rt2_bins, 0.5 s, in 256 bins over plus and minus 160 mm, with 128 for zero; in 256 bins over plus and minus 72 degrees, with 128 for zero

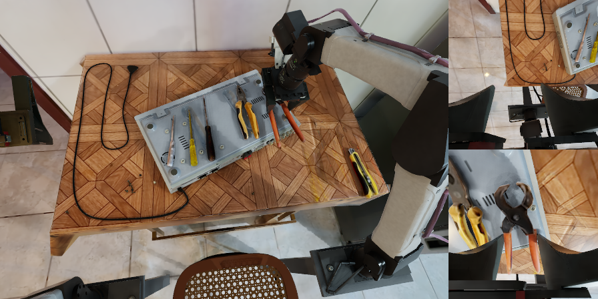R 421 -185 72, 27 2 -96, 5 -100 -1, 61. L 278 359 229, 48 -1 -87, 1 -100 1, 86. Camera 46 58 589, 44 -12 -89, -13 -99 7

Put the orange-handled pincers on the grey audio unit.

0 131 134 105 128 129 128 195 128 128 128 128 128 128 0
